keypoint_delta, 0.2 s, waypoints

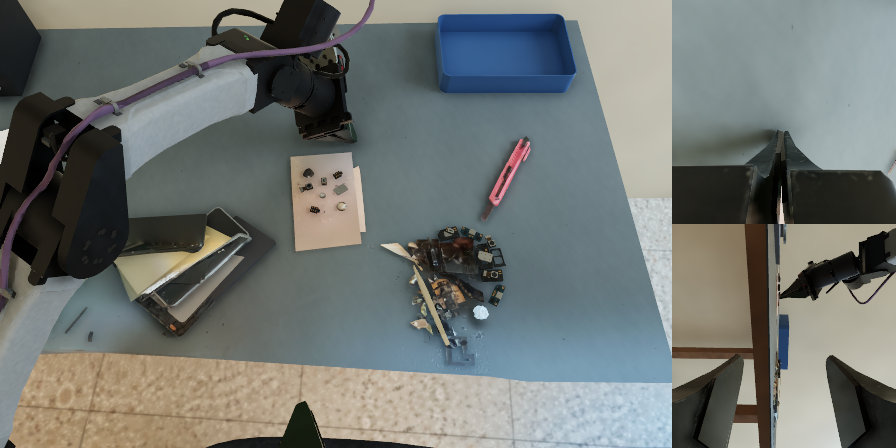R -52 660 87, -37 0 93, -2 -100 -1, 68. L 8 658 488, 45 81 38, 88 -47 -7, 0. Camera 674, -2 89 46, 100 2 0

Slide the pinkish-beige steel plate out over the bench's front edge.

R500500500500496500500505500 L484482501482516486481512486
